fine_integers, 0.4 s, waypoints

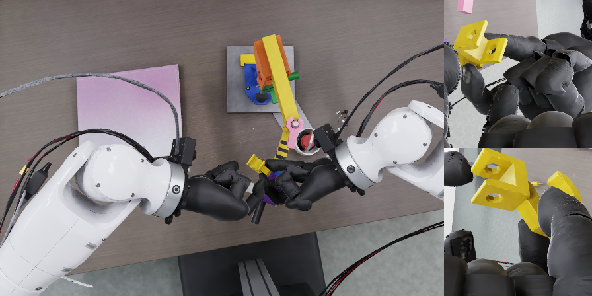R 356 -26 351, 40 47 -79, 71 -70 -6, 7, tips 18 -133 189, 17 -155 186, -2 -123 118, 10 -123 107, 23 -120 99. L 356 8 398, 41 -51 -76, -69 -72 12, 34, tips -26 118 198, -23 162 196, -27 122 117, -12 121 111, 6 120 104. Camera 347 50 1167, 8 -1 -100, -16 -99 0
35586,-2635,35062,-25190,-10224,-8222,731,1824,-13309,18922,1674,-15478,18608,-250,-12261,11822,1008,-12296,10729,2344,-12036,9895,35560,808,39780,24765,-9351,8467,3401,-2578,11765,19812,-2266,16155,19631,-2741,12225,11650,-1182,12062,11140,610,11954,10357

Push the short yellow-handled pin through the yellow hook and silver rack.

35519,-4884,34826,-25201,-10231,-8210,0,1818,-13305,18925,1651,-15536,18647,-254,-12263,11819,1008,-12296,10729,2353,-12031,9906,35517,2586,38472,25163,-8043,8048,4067,-2777,11569,19873,-2403,16377,19716,-2748,12231,11645,-1182,12062,11140,609,11954,10356
